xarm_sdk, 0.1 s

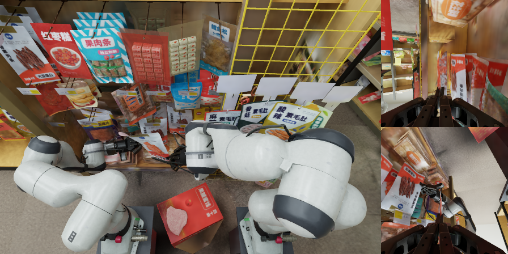R 263 108 711, 25 70 -67, -94 34 0, 1. L 471 269 455, 21 -98 0, 98 21 -4, 3. Camera -152 18 1682, 51 -1 -86, 0 -100 1
right.set_servo_cartesian([262.9, 107.9, 711.3, 179.9, 48.0, -110.0])
right.set_gripper_position(7)
left.set_servo_cartesian([471.5, 268.7, 455.0, -97.3, 88.0, -175.0])
left.set_gripper_position(30)

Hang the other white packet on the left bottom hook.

right.set_servo_cartesian([263.0, 107.9, 711.3, 180.0, 48.1, -109.9])
right.set_gripper_position(3)
left.set_servo_cartesian([476.9, 264.8, 456.0, -67.5, 88.4, -142.2])
left.set_gripper_position(0)
